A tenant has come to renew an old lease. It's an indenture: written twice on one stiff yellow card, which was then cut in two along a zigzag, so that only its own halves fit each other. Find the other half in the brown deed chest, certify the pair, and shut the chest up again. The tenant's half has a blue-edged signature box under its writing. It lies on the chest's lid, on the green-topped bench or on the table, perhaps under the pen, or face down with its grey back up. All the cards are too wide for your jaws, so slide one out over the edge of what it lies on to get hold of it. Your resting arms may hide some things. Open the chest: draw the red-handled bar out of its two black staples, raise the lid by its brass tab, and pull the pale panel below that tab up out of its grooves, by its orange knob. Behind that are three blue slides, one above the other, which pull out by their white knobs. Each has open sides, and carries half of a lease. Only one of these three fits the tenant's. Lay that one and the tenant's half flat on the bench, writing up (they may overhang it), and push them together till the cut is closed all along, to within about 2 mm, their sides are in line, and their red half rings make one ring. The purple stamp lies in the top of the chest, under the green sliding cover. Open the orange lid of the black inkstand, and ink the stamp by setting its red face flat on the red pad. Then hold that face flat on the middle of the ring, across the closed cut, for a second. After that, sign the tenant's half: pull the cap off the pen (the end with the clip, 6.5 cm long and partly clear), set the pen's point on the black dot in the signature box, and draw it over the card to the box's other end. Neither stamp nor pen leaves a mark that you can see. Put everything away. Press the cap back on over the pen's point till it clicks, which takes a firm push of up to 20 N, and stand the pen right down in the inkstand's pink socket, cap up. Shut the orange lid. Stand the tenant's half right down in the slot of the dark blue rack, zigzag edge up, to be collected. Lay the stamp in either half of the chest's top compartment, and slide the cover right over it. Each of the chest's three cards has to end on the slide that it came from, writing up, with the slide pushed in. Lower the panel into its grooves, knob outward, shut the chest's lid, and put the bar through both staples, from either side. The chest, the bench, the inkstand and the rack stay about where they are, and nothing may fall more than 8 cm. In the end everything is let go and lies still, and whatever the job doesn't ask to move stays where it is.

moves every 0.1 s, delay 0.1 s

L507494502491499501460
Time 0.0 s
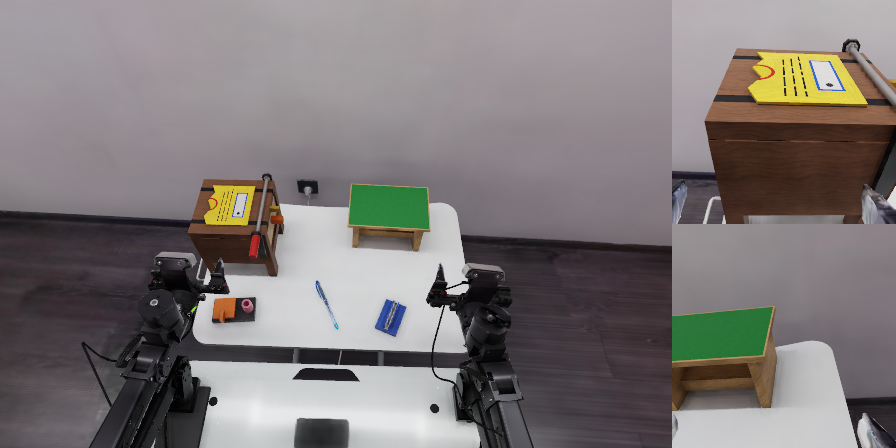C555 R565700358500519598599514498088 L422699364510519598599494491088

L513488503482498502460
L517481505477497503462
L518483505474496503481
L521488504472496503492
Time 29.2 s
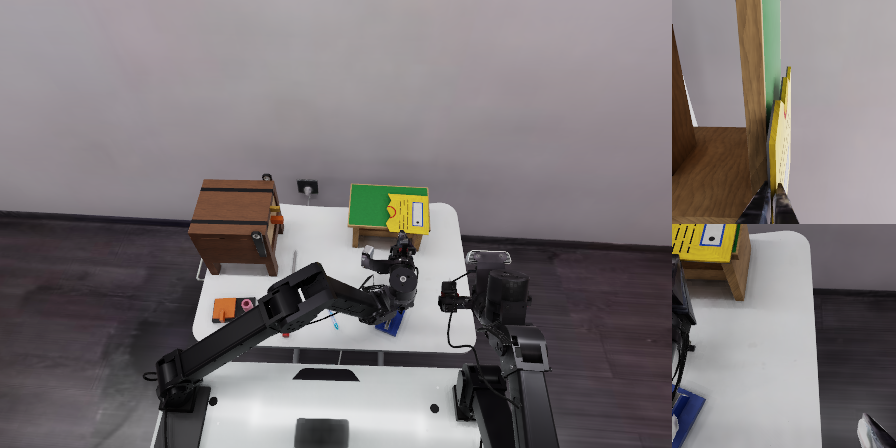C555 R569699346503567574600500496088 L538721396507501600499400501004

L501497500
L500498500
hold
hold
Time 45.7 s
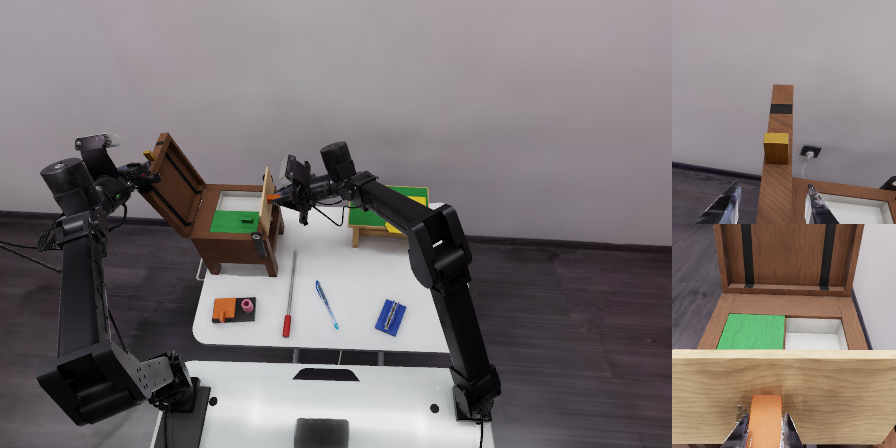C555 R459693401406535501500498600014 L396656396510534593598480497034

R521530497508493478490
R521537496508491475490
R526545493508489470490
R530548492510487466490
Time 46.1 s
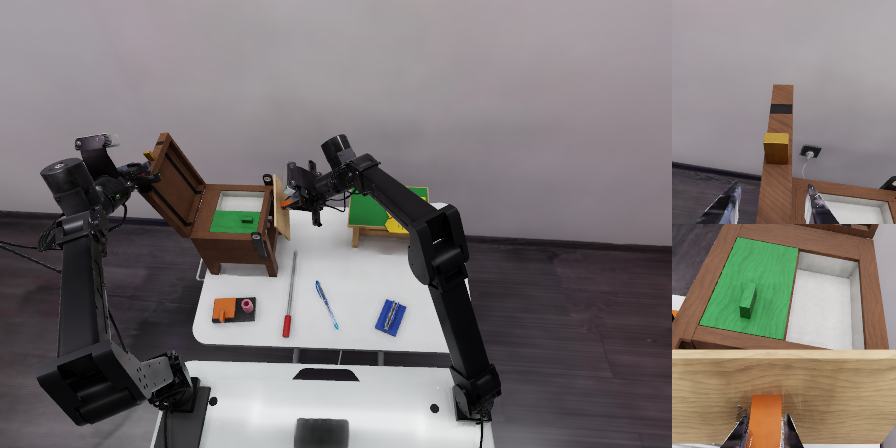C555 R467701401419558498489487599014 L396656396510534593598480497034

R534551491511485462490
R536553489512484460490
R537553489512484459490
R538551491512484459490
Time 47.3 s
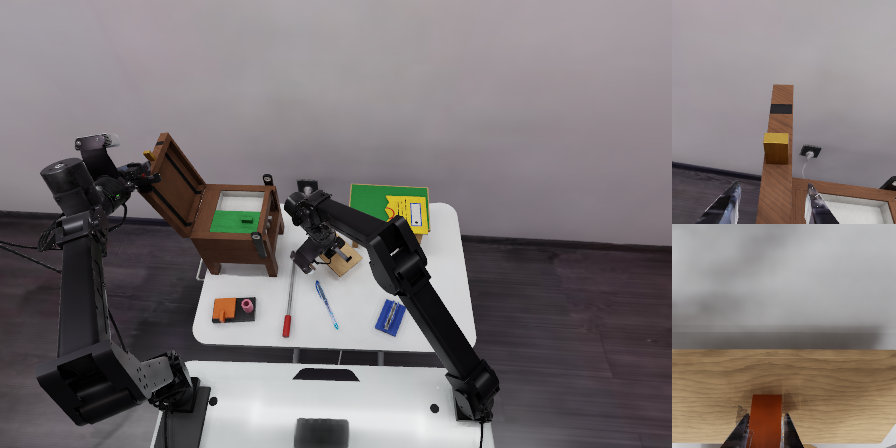C555 R493745396516597520432496573014 L396656396510534593598480497034

R507514495497500496490
R507508496498500497490
R507506496498500497490
R506505496498500497490
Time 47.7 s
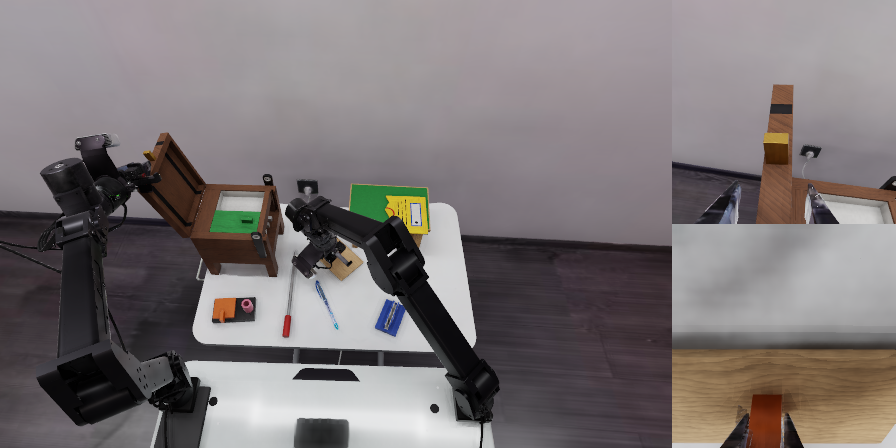C555 R493749395518597519432498573014 L396656396510534593598480497034

R506503497498500497490
R506503497498500497490
R505503497499500497490
R504503498
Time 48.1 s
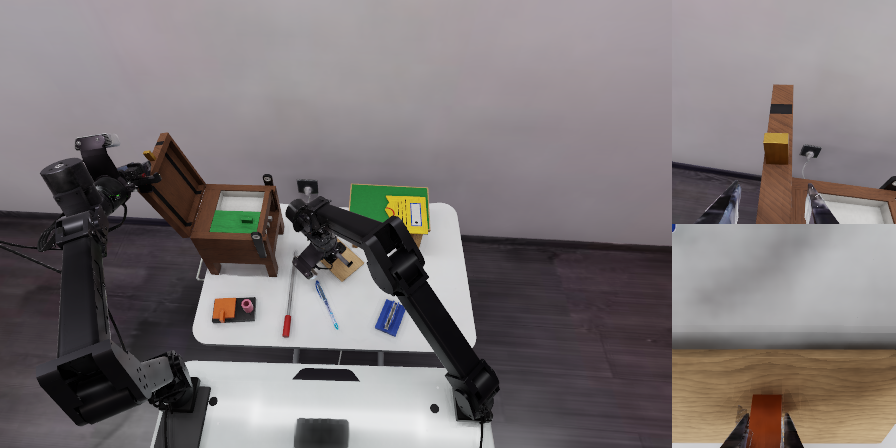C555 R494750395518597519432499573014 L396656396510534593598480497034

R503501500
R502501500
hold
hold
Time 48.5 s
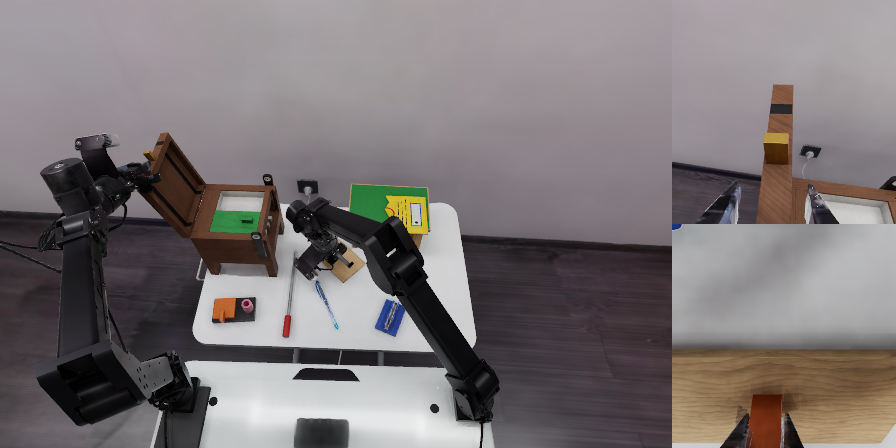C555 R495750395520596518432500573014 L396656396510534593598480497034

hold
R500500500500500500521
R500500500500500500521
R500500500500500500517
hold
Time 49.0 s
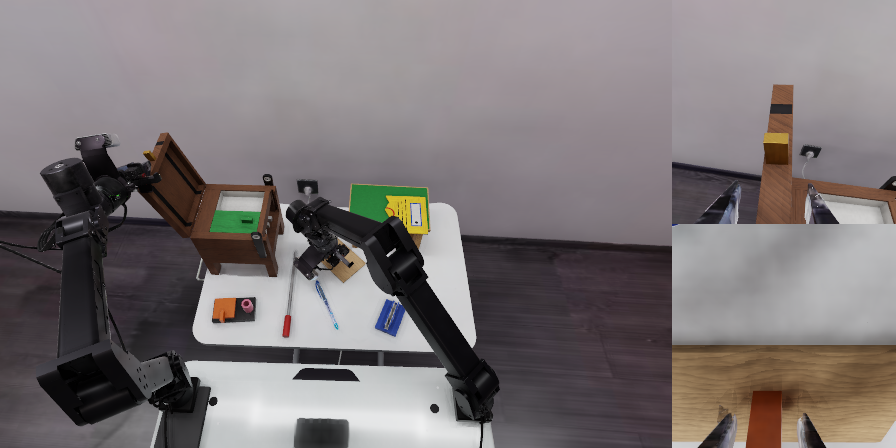C555 R495750395520596519432500573032 L396656396510534593598480497034

hold
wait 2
R502492498499500500500
R503484496498500499500
R502479497
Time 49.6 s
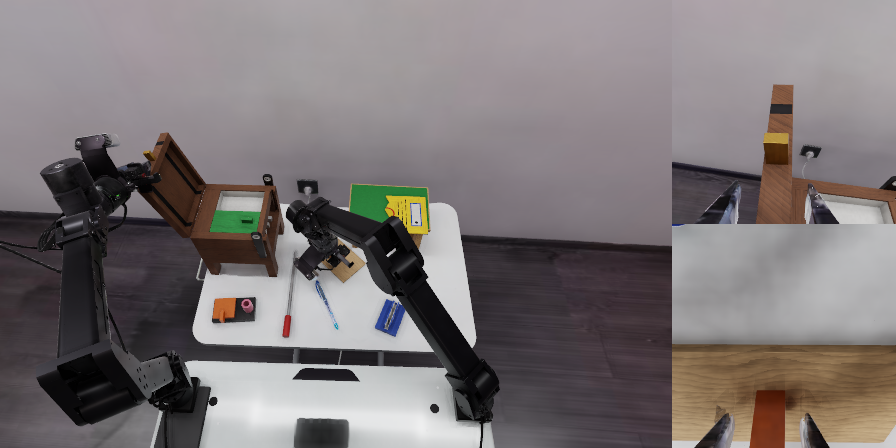C555 R495750394521596517432502573033 L396656396510534593598480497034

R500476499
R495473498498502506491
R491470496496504510491
R481472500494507519494
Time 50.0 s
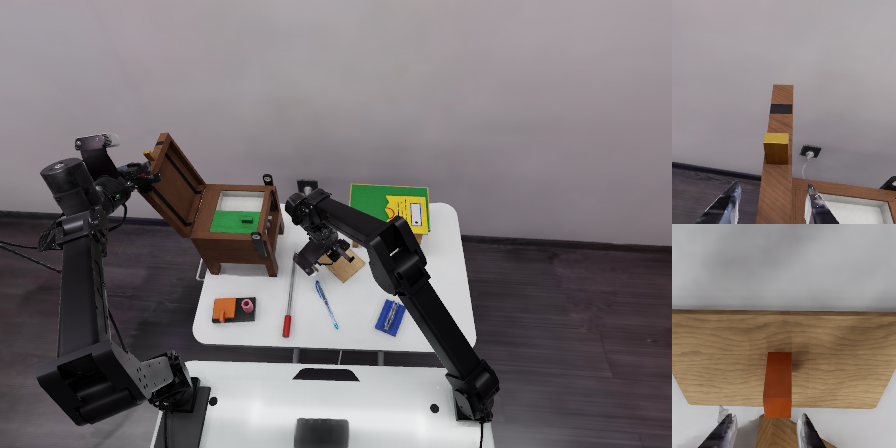C555 R495742394519597515432502573028 L396656396510534593598480497034

R475478504494509525500
R471481502491511532500
R469479500488512536500
R466477498486513538500
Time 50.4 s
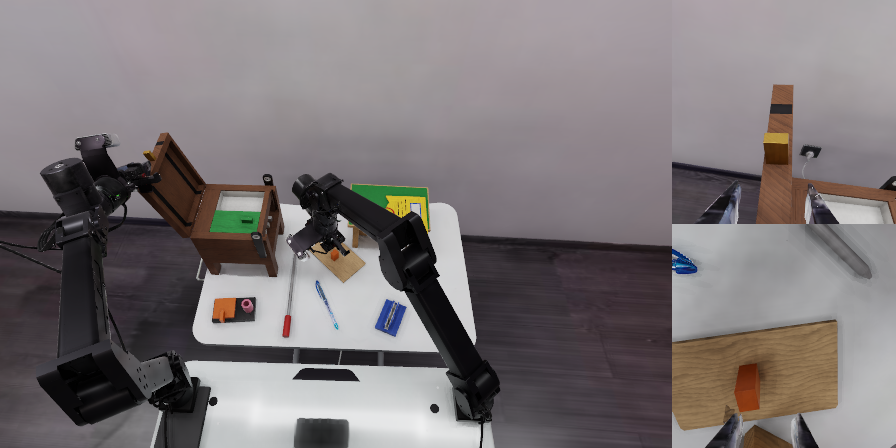C555 R487735394490599506443490581025 L396656396510534593598480497034

R466477498486513538500
R465476497486513538500
R465473497486513539500
R467473499487512537500
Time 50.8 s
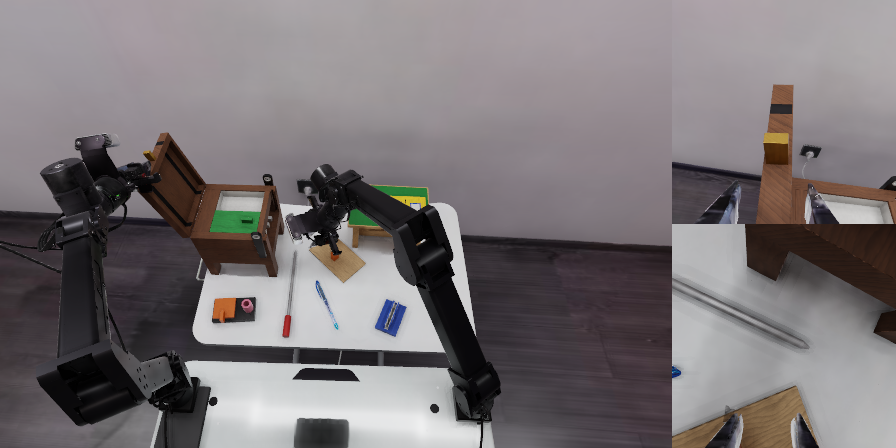C555 R477729393449586495465484592025 L396656396510534593598480497034

R470473500489511534500
R473474500490509530500
R476474500492508528500
R479476500493507525500
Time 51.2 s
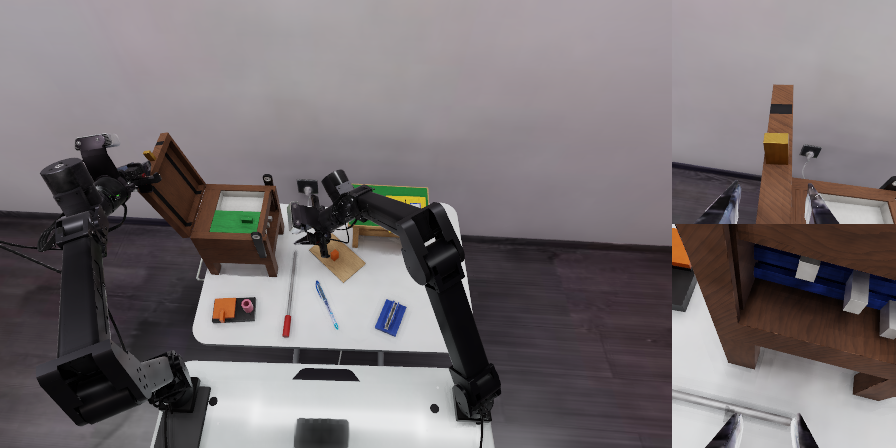C555 R468724393421561495485488598025 L396656396510534593598480497034

R482477500494506523500
R483477500494505521500
R484477500495504520500
R486480500495505518500
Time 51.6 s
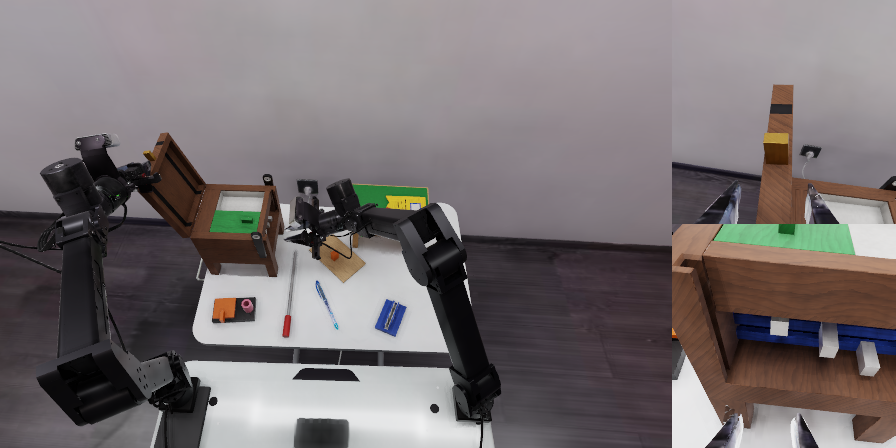C555 R463720393408540500498494600025 L396656396510534593598480497034

R487485499494505516500
R491490499496502511500
R495492499499500506500
R498493498500499503500
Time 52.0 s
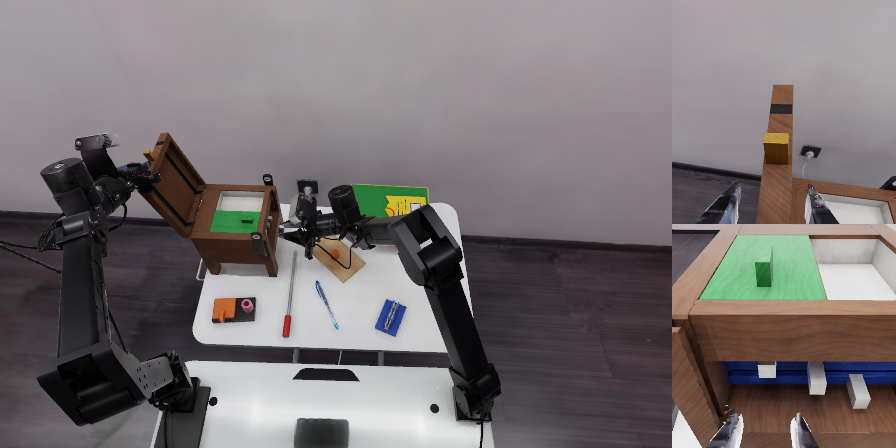C555 R460717394404526505505500600025 L396656396510534593598480497034

R499495498
R499496498
R499495498
R500496498
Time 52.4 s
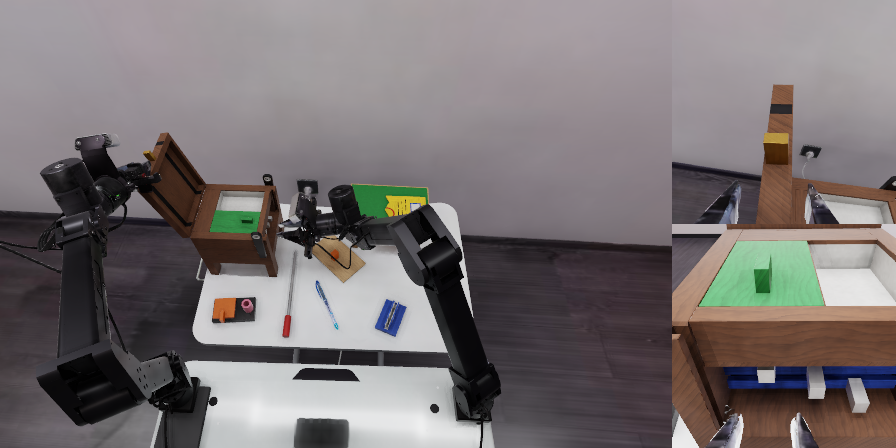C555 R460716394403525505505501600025 L396656396510534593598480497034

R500497499
R500498500
hold
hold
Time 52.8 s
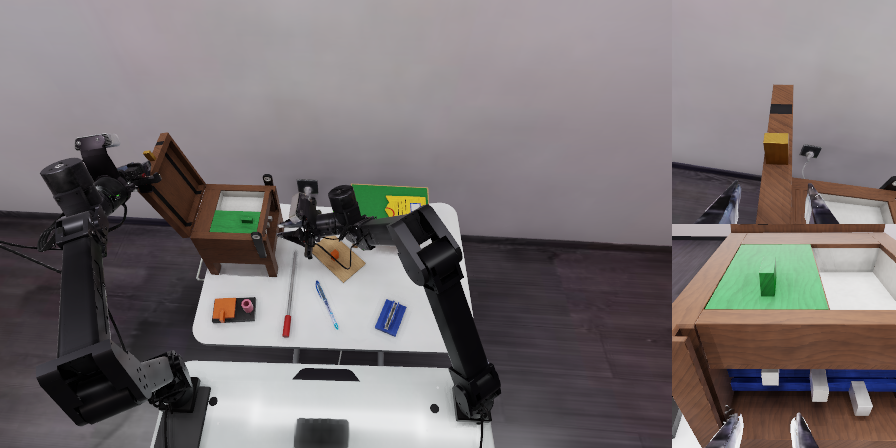C555 R459716394403525504504500600025 L396656396510534593598480497034

hold
R490503502501501501500
R480506504502502501500
R477510503500502499500
R480512500498502498500
R483509501497502498500
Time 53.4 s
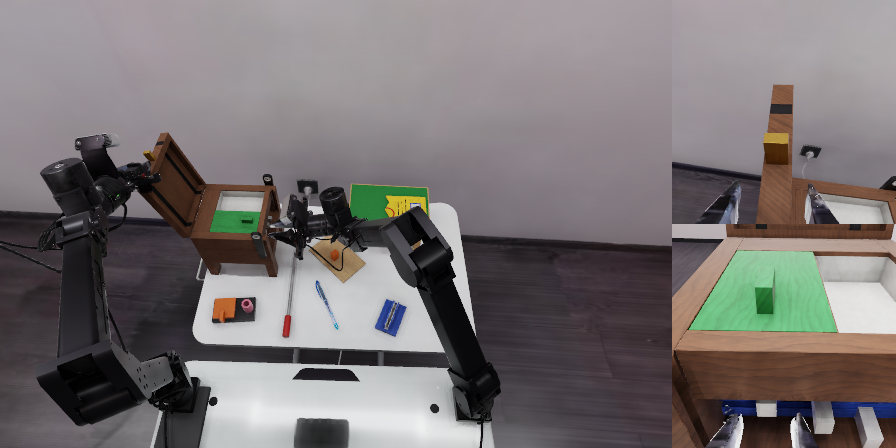C555 R453717394403523504504499600025 L396656396510534593598480497034

R484508503498502498500
R490505502499501499500
R495503499500500500500
R499502500
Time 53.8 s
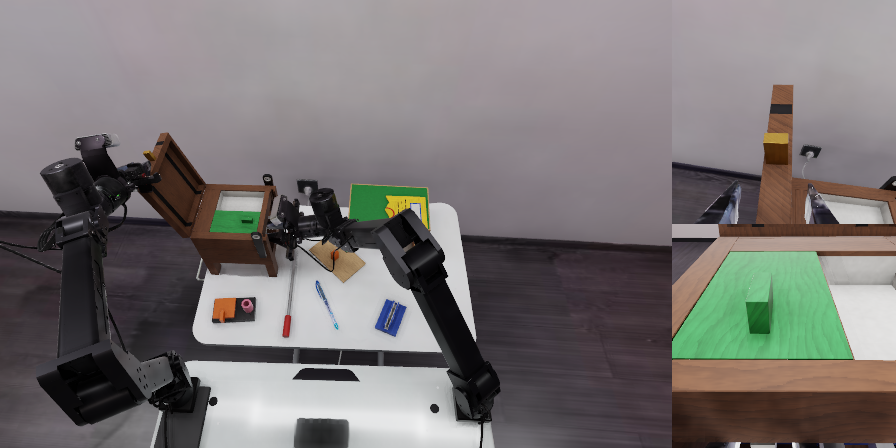C555 R448718394403524504505500600025 L396656396510534593598480497034

R499502501
R499502501501500500482
R499502501500500500482
R499502501500500500491
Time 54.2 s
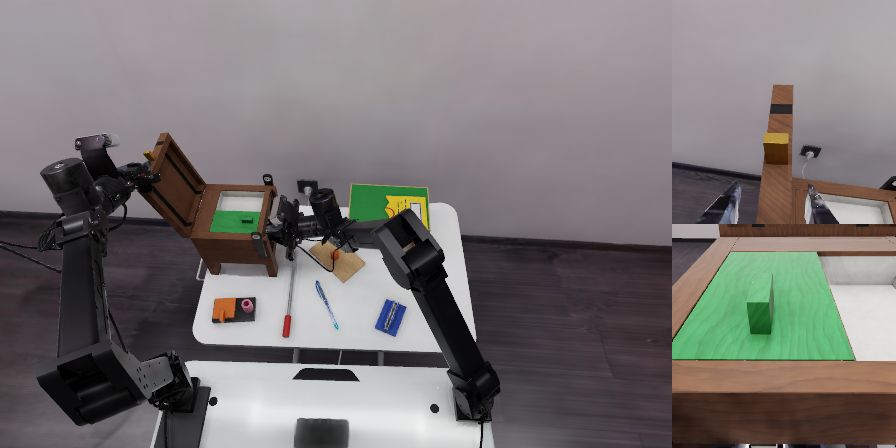C555 R448718394403524504505500600013 L396656396510534593598480497034

hold
hold
hold
R514501499501500500500
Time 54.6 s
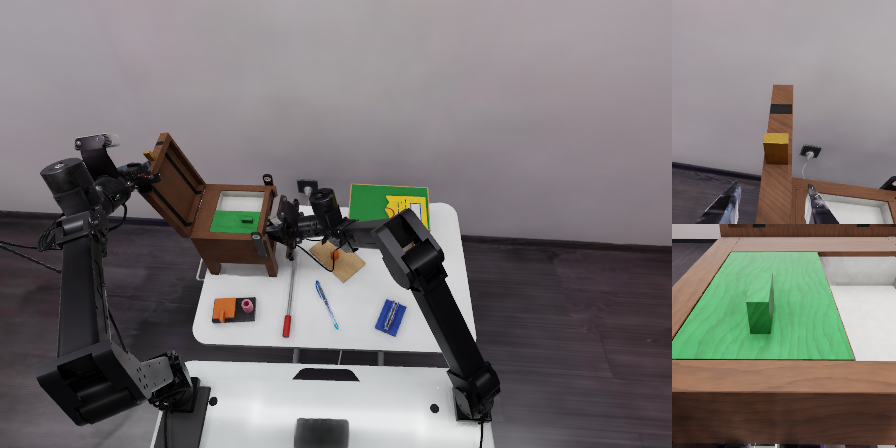C555 R448718394403524504504500600010 L396656396510534593598480497034

R528500498502499500500
R541503494499497497500
R546505493498497496500
R548505493498498496500
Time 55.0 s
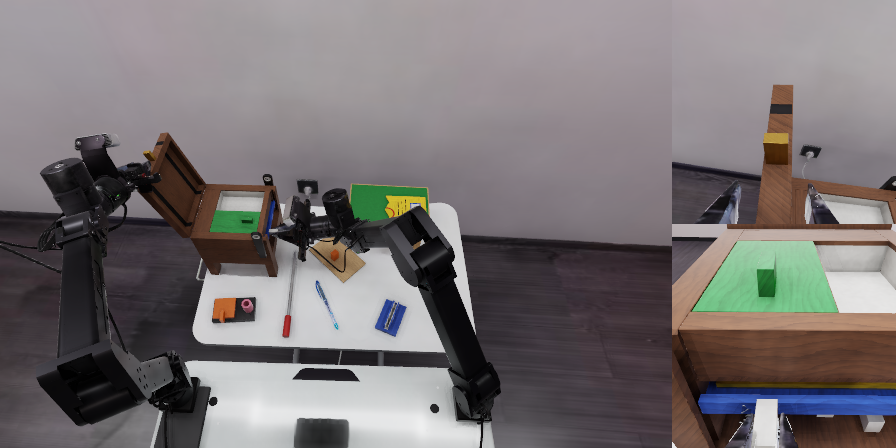C555 R458718394403524504504500600010 L396656396510534593598480497034

R547505493498498496500
R547504494498498496500
R547504494498498496500
R542504494498498497500
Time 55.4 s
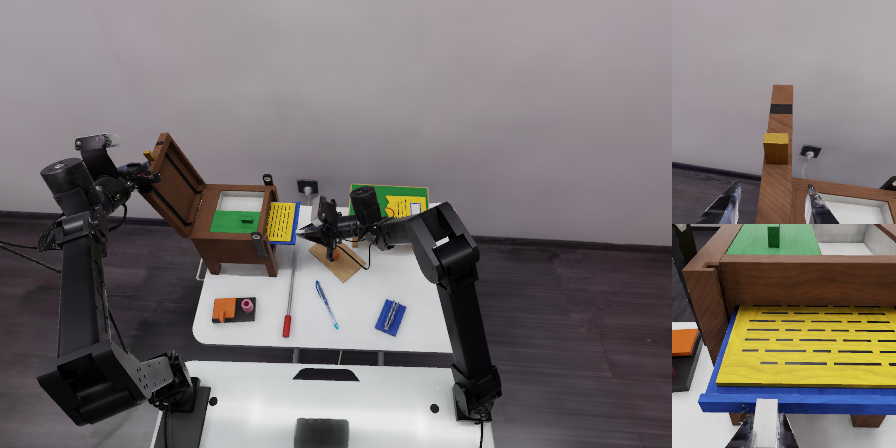C555 R475718393404528504504500600010 L396656396510534593598480497034

R536504494498499498500
R528503495
R523503495
R514503497499500498500
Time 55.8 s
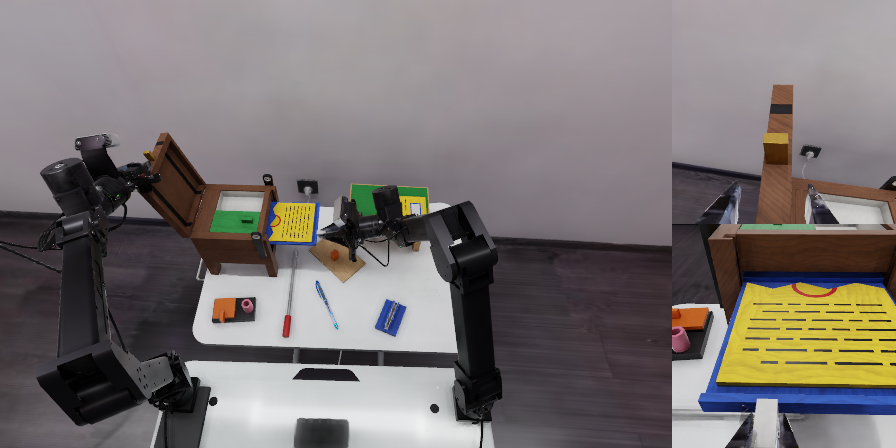C555 R487718392404529503503500600010 L396656396510534593598480497034

R507502499
R503502499
R503502499
R503502499
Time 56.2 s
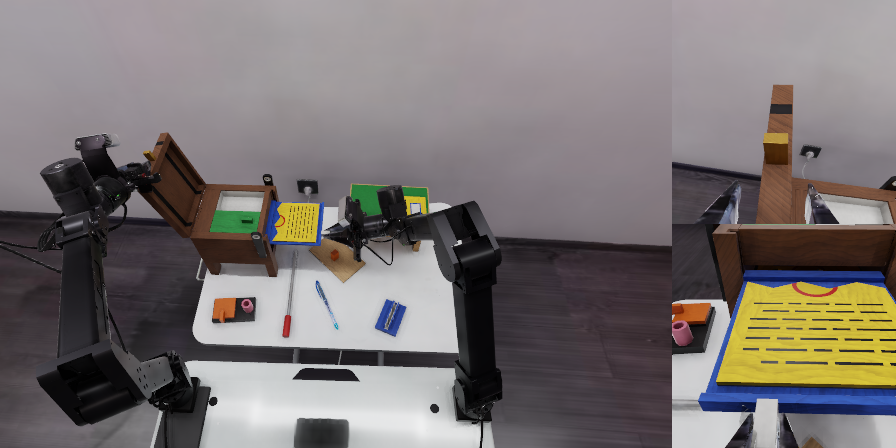C555 R488718392405530503503500600010 L396656396510534593598480497034

R503502499
R503502499
R503502499
R502502499
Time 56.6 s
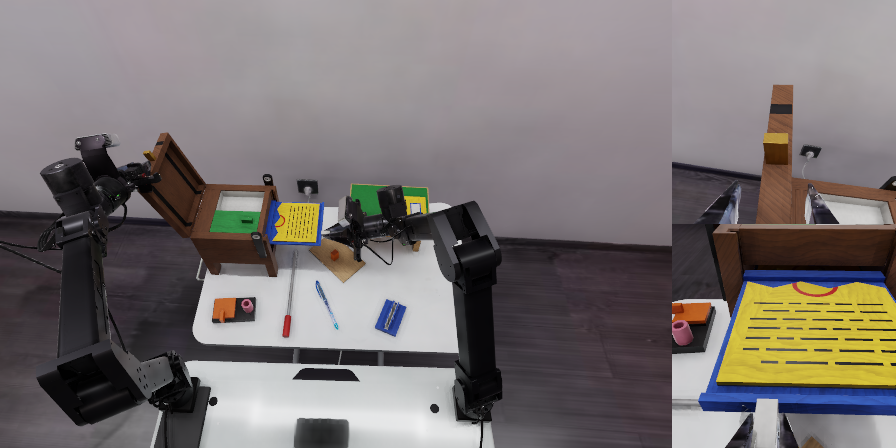C555 R489718392405530503503500600010 L396656396510534593598480497034

R502502499
R501502500
R501502499
hold
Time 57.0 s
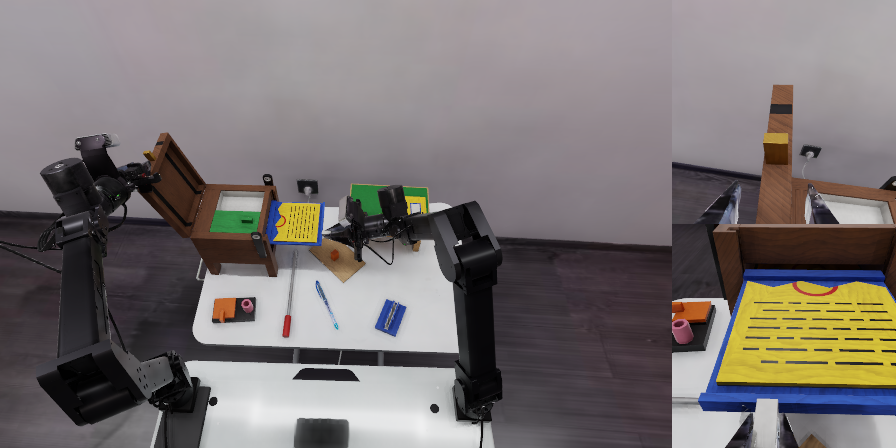C555 R489718392405530503503500600010 L396656396510534593598480497034

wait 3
R482500502501502500500
R465499505502502501500
R450498507503503503500
R446498507502502504500
R447497507502502504500
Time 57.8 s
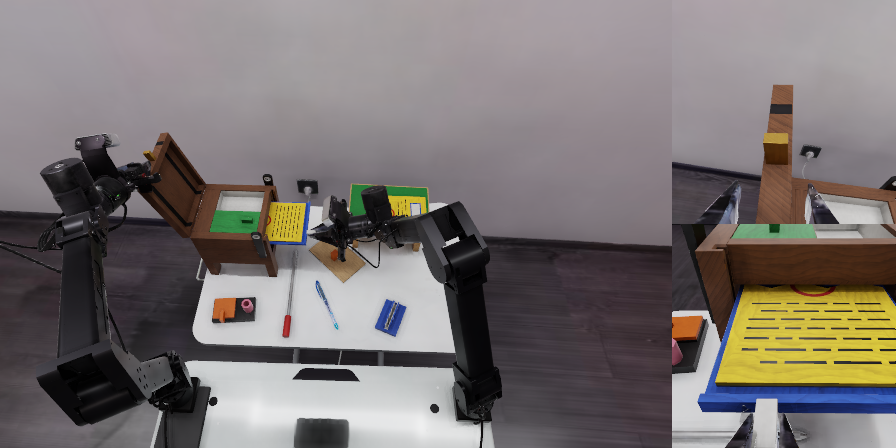C555 R477718393404529504504500600010 L396656396510534593598480497034

R447497506502502504500
R451497506502502504500
R455496506502502504500
R465499504500501502500
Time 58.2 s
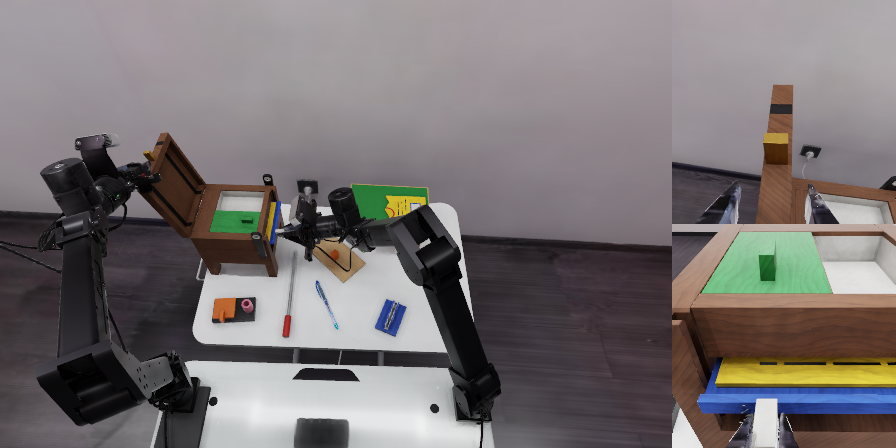C555 R457718394403526505505500600010 L396656396510534593598480497034

R473502502
R485501500
R494500499501499501500
R498500499501499501514
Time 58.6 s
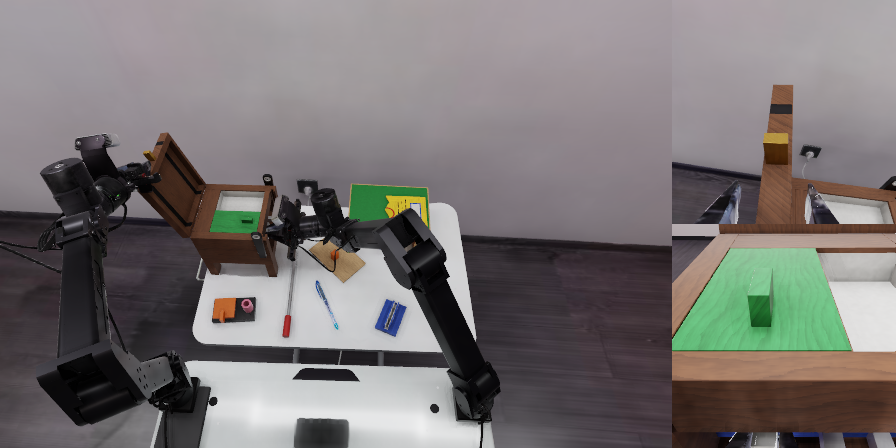C555 R449718394403525505505500600010 L396656396510534593598480497034

R498500499501499501514
R498499500501499501509
R497496500
R497495500
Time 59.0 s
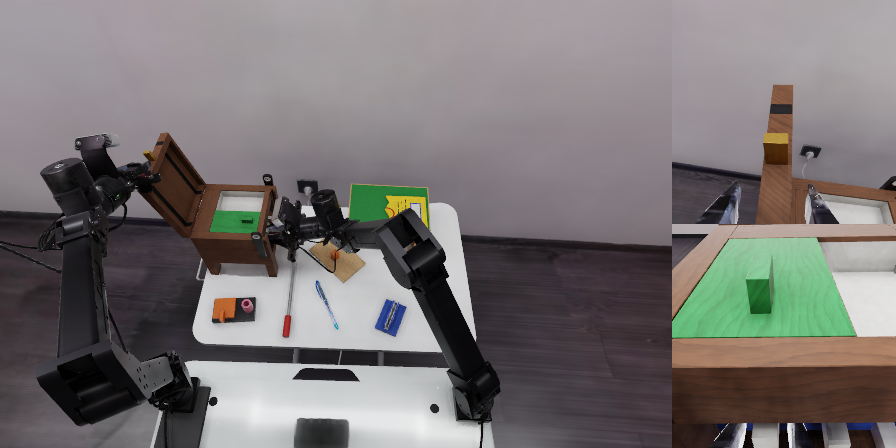C555 R449720394403526505505501600022 L396656396510534593598480497034

R498495501
R494496502501500501500
R490498501499501499500
R492498500499500500500
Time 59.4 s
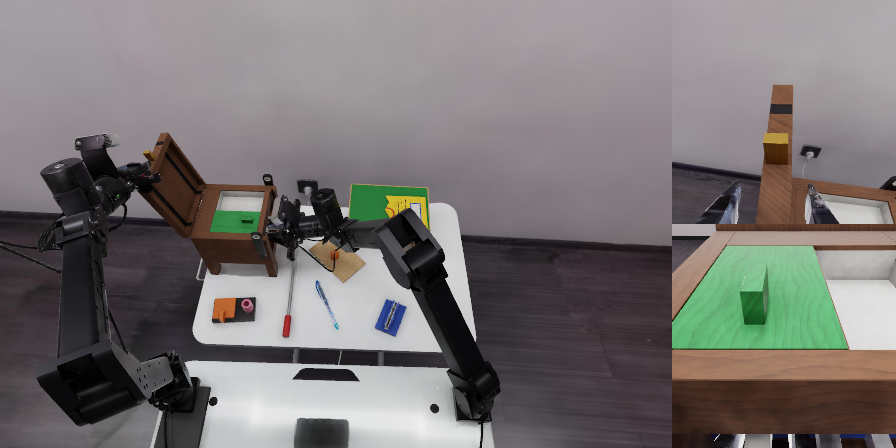C555 R448719395403525505505500600022 L396656396510534593598480497034

R495498497500499501500
R505496496501498502500
R513494495502497503500
R519494496502497502500
